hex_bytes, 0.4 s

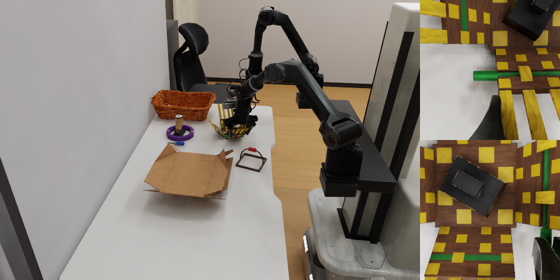R 136 712 1472, -28 95 -10, -28 1 96, 8. L 123 705 1313, -7 97 25, 96 0 27, 71. Camera 758, 0 49 87, 100 0 0

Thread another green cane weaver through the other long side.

8067ED807800800800FFF8008008008008087E5B23
